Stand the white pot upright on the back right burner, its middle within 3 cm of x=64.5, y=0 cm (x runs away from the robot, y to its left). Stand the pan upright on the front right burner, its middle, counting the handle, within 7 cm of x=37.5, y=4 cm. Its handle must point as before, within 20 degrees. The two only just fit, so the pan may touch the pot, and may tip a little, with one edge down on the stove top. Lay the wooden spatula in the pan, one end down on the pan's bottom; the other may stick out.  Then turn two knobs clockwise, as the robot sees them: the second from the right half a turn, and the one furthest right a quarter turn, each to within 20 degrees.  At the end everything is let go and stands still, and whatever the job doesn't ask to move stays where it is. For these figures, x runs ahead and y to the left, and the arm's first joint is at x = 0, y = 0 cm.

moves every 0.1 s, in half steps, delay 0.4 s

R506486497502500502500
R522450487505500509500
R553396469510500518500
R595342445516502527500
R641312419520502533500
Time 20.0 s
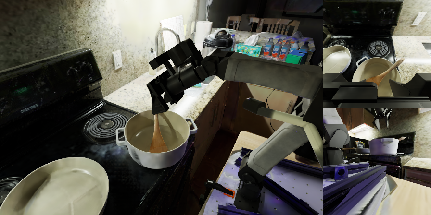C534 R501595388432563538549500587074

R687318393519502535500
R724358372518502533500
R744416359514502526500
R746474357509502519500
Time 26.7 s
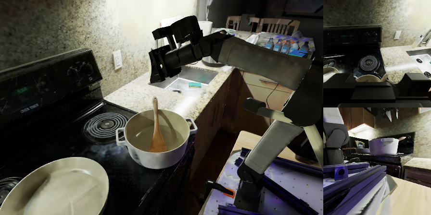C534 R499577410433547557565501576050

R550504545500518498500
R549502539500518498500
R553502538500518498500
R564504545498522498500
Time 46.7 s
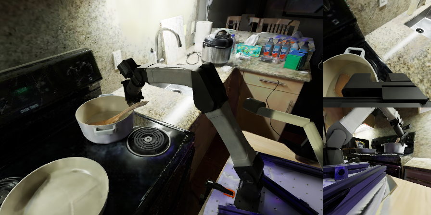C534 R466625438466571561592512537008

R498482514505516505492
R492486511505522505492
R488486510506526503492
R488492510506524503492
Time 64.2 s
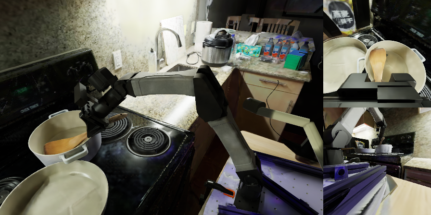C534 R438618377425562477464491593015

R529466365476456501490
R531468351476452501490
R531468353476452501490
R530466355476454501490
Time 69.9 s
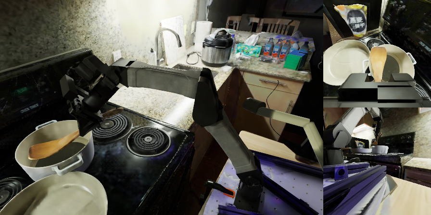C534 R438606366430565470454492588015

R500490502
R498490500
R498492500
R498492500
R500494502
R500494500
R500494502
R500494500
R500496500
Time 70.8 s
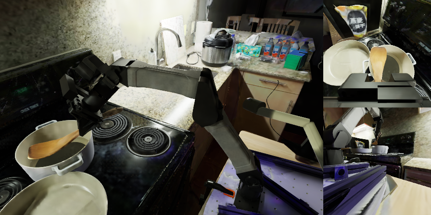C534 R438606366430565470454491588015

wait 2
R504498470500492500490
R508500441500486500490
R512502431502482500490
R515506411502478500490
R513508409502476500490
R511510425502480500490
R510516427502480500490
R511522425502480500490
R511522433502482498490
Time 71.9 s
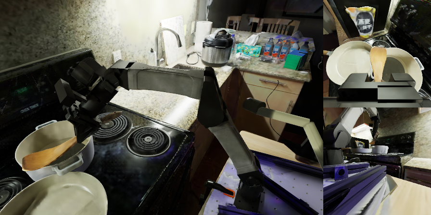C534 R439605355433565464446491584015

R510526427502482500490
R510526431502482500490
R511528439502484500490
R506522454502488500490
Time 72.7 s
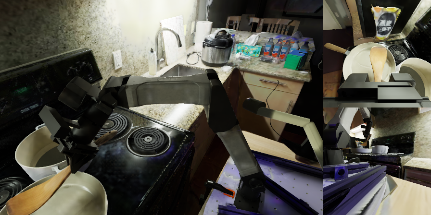C534 R443610332442567453431491572015

R503522480500494502490
R503518480
R503516482500494502490
R504516482
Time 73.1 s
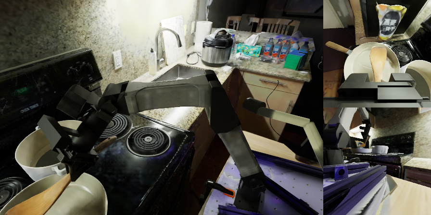C534 R443614329444567451429491570015

R504516484
R506514487
R505510491
R505506495
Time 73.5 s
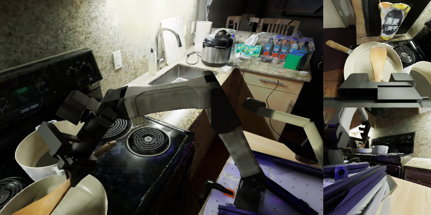C534 R443616327444566450428491568015

R505506495
R505506495
R505506497
R503504496
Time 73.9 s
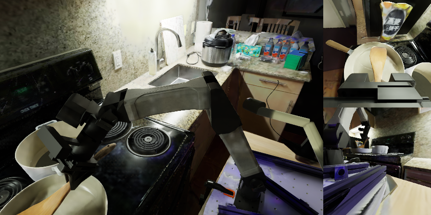C534 R443617326444566450427490568015

R502502498
hold
hold
hold
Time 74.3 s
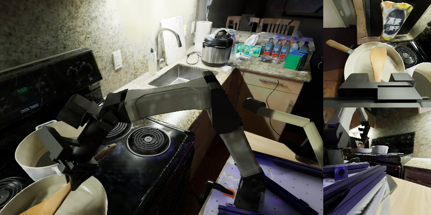C534 R443617325445566449427490568015

hold
R505526497493502495490
R509550495485506490490
R509550495486506488490
R503552496488508488490
R494544497489508494490
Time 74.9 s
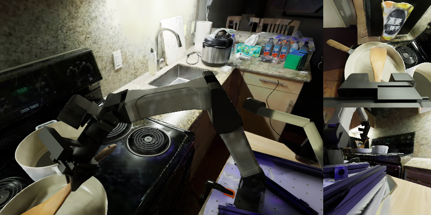C534 R444618325445566449427490567015

R492550499489508494490
R498546502491506493490
R494538503495506495490
R489538505496506497490
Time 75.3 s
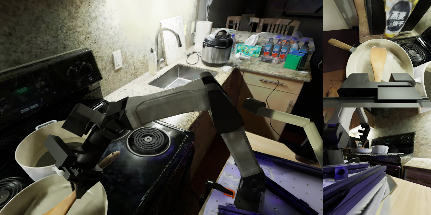C534 R446624323447566446427497568015

R491542507497506495490
R493546507497504494490
R493538507497504494490
R491542505497504492490
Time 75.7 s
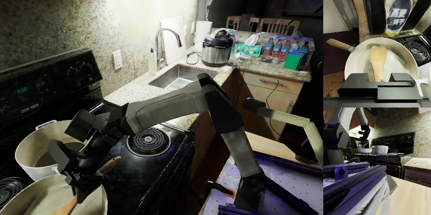C534 R446628322447564445427499569015

R494548503499504490490
R492554501499504490490
R494556501497504490490
R494552503497506490490
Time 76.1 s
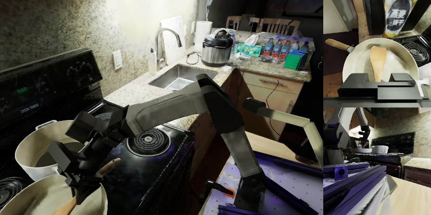C534 R445629322445563445428498569015

R497550506500506488490
R499548506500506488490
R499548506500504488490
R499548506500504488490
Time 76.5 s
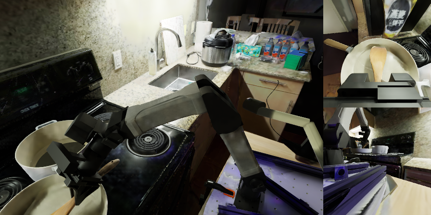C534 R444629322445562445428498569015

R501542506500504488490
R501524504501504492490
R499504504
R499498504
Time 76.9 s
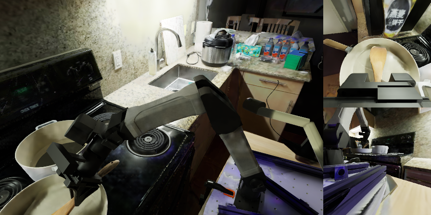C534 R444631322445563445428499569015

R499496506
R499498504
R499498504
R500498502
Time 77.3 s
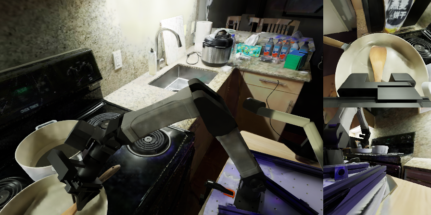C534 R444636322447564445429502570015

hold
hold
hold
hold
R500498498498498500536
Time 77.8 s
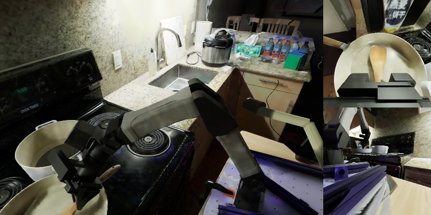C534 R444636323447565446429501571015

R500498498498498500536
R500498498498498502533
R498500498498498502511
R501500496
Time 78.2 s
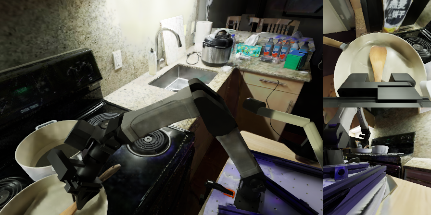C534 R444636323447565446430501571016

R501500496
hold
hold
hold
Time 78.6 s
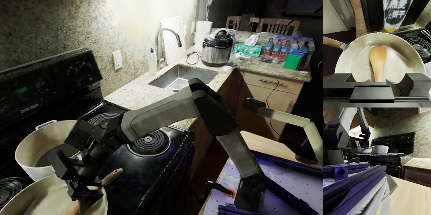C534 R444636323447566446430502571051

hold
R494456501
R490410503
R482378510502504500500
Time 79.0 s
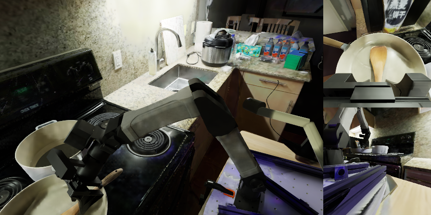C534 R444635322447565445429502571050

R479370517502508500500
R489410537501520492500
R498454554503532482500
R498494574501546476500
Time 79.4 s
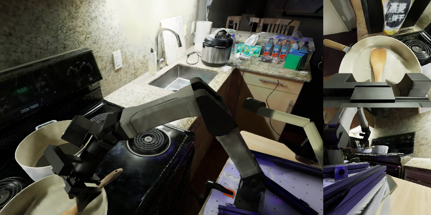C534 R442628322446564445429501570050

R492508584501554476500
R488506585501558482500
R484496587500560486500
R484490587499562490500
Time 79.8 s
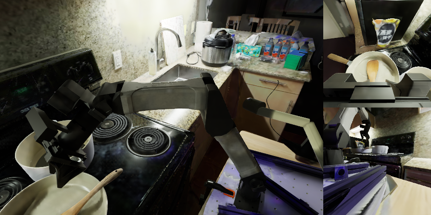C534 R436607325438559448434496575050

R482486586499562494500
R486492587497562494500
R486498587495562493500
R485498589495564495500
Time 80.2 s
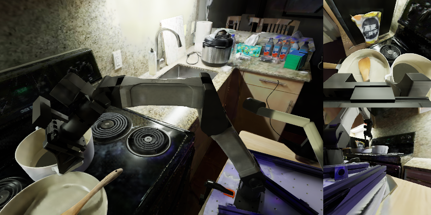C534 R434607337431563465455501589050

R487502589495564495500
R492504588495564495500
R494506586494562497500
R498510587494562497500
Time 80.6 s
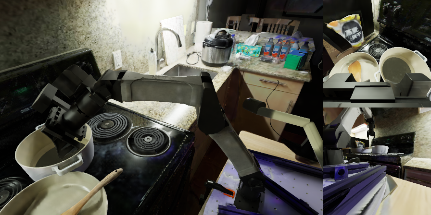C534 R432605348425564483481503598050

R502512587494562497500
R502512589494562499500
R504514589496562499500
R508516588496564499500
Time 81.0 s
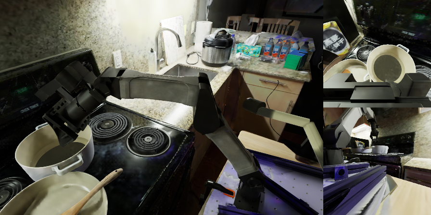C534 R430605359424565502508507599050

R508516588496564499500
R513520583496560499500
R516520575496554499500
R519520565498546500500
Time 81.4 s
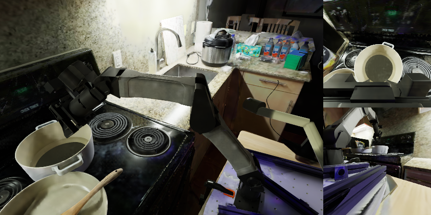C534 R429607371427565521535510593050

R516512545500534500500
R513512538500528498500
R511514534500526498500
R511516534500524498500
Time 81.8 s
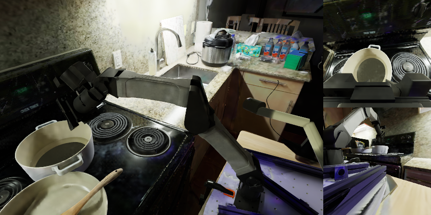C534 R429609381433564537557513581050

R513514534500524498500
R513512534500522498500
R513512534500522498500
R514516532501520496500
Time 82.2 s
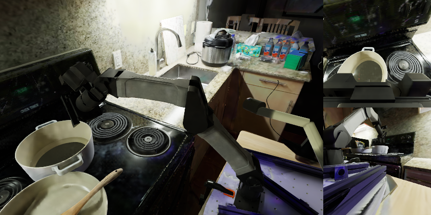C534 R430610385437564545566514574050

R512512528501518496500
R511508522503514496500
R510502516503510496500
R508502513503508496500
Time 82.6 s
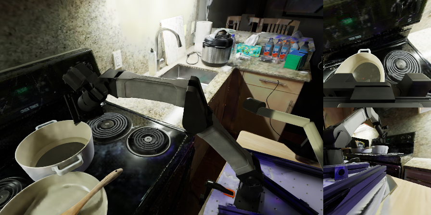C534 R431611388440563549572515568050

R509502511503506496500
R509502511503506496500
R509504509501506496500
R507504507
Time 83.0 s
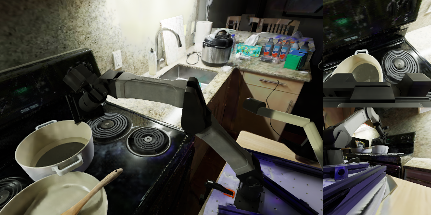C534 R431612390442564551574515565050

R503502505
R504502503
hold
hold
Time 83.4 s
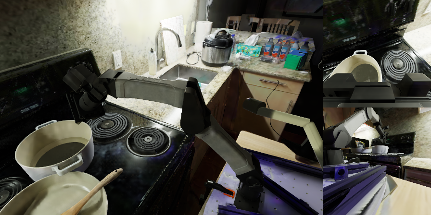C534 R432612391444564553576514564050

hold
R495526507
R492548513
R492556515
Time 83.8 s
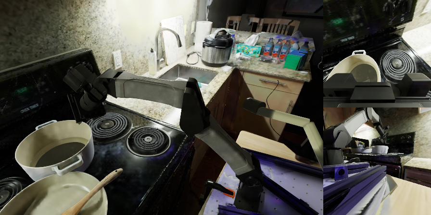C534 R432612392445564553577513563050

R490548517
R480524515503496508500
R474516513503494510500
R477522507501494508500
R481522503501494504500
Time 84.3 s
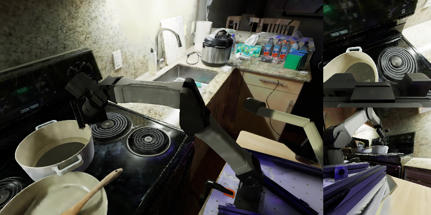C534 R433621393449567554578511562050

R483526504500494502500
R485530504
R485530504
R485524506
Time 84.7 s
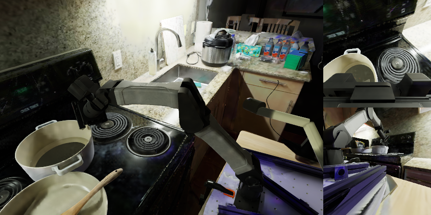C534 R431622396446564555578513561050

R483516506502494502500
R482504501501494504500
R482494499501494506500
R484488498501494506500
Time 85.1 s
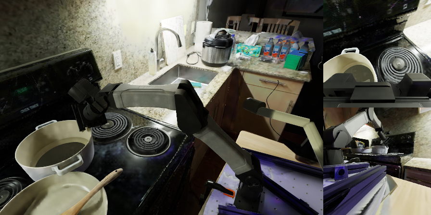C534 R430627397447565554578513561050

R484486498501494506500
R486488498501494506500
R486488498501494506500
R488494498501496504500
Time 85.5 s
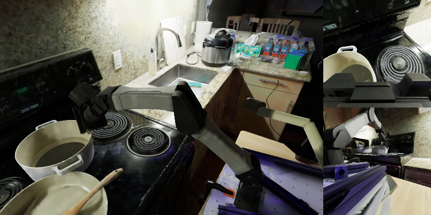C534 R430629398448566554578512561050

R492496499
R496498499
hold
hold
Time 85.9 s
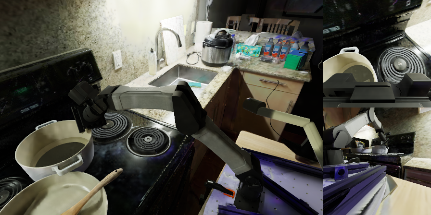C534 R429628397446565553577513562050

hold
hold
R502502500500500500460
R500502500500500500460
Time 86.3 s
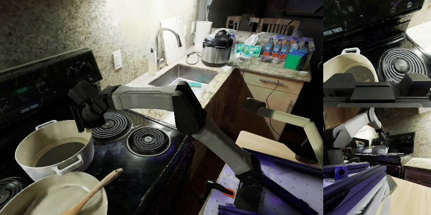C534 R428628398445564553576514563050

R500502498500500500464
R502504498500500498486
R504504501500502498495
R504504501498502500495
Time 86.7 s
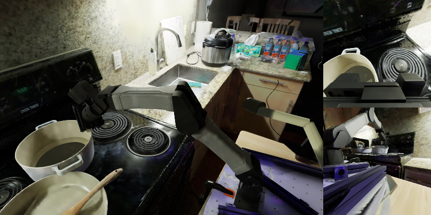C534 R428627398445564553576514563025

R504504501498502500495
R504504501
R504504501
R504504501
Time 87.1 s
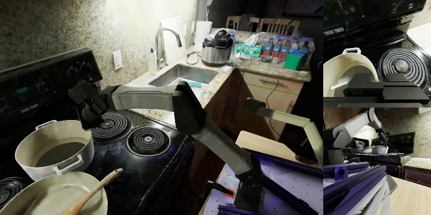C534 R428627397444564553576513564006

R504504501
R504504501
R504504501
R504492501
R504482501
R506474503498504500495
R509464505
R514460514500506500495
R517456521502508502495
R520454531504510503495
R527452540504514503495
R541450554504520503495
R553450568504524503495
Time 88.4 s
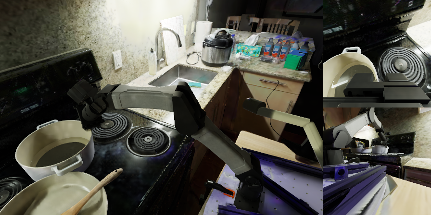C534 R429627397446566552576513563005

R567448584506530503495
R579448598508534501495
R587446611510538499495
R588446619512540500495
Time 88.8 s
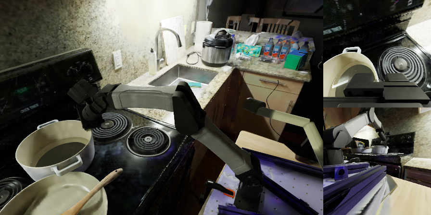C534 R429627397446566552577514562006

R588444619512542500495
R589442617514542500494
R589444617517542496494
R587442615519540495494
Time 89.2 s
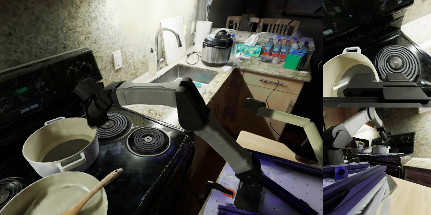C534 R434627401449568553581517557006

R587442615519538493493
R587442615519538493493
R587444615519536493493
R587444615519536493493
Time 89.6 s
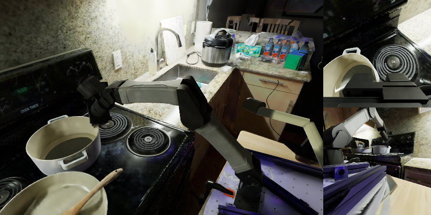C534 R435627402449568553582520553007

R587442615519536493493
R587444615519536493493
R587444615519536493493
R587444615519536493493
R587444615519536491493
R587444615519536491493
R587444615519536491493
R500500500500500500493
hold
R505498507
R505498509
R505498509
R505498509
R505498509
R505498509
R505498509
R503488508504500499493
R503476506508498497493
R501466506513496496493
R499456506517494496493
R497446506519492495493
R495436505523492495494
R495436505520494499494
